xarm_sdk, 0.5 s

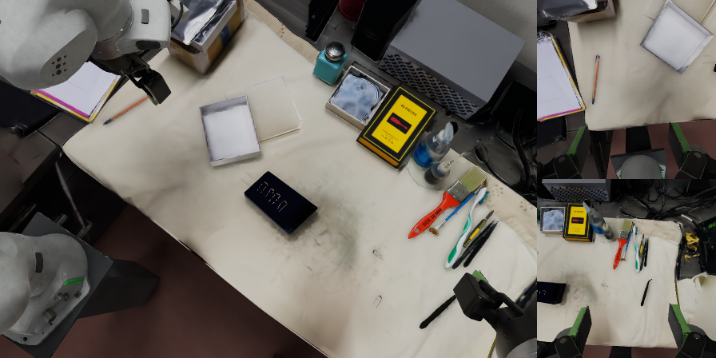R 352 -358 388, 47 0 -88, 1 -100 0, 87. L 379 267 239, -1 0 -100, -17 -99 0, 87. Camera 212 -93 997, 18 11 -98, 52 -85 0
right.set_servo_cartesian([351.7, -358.1, 387.9, 179.7, -28.3, 0.6])
right.set_gripper_position(847)
left.set_servo_cartesian([378.8, 267.2, 239.0, -180.0, 0.4, -9.8])
left.set_gripper_position(847)

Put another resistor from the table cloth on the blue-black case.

right.set_gripper_position(848)
left.set_servo_cartesian([370.2, 268.6, 242.3, -180.1, 0.2, -10.4])
left.set_gripper_position(850)
